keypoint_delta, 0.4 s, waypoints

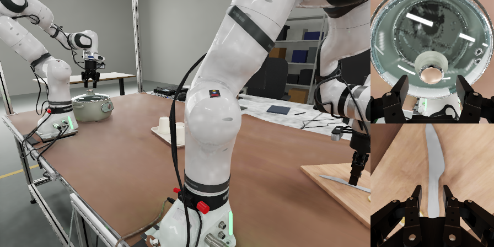R 583 426 654, 0 100 -1, 68 1 74, 38. L -634 253 1472, -7 98 -20, 92 -2 -39, 70. Camera 469, 0 33 95, 100 0 0

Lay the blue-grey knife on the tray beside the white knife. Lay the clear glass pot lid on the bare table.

R498512500504500505498500498 L499519502502499498494498501
